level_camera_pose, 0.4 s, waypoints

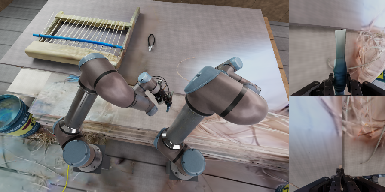R 377 923 593, -44 89 14, -28 1 -96, 3. L 190 1024 488, 61 77 -21, 72 -64 -26, 31. Camera 1107, 1 88 47, 100 -1 0
R594731398456589514472501404003 L548756372561577479572436474031

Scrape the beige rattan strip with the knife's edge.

R594755405483599500504500400000 L565757370560577478573436475000
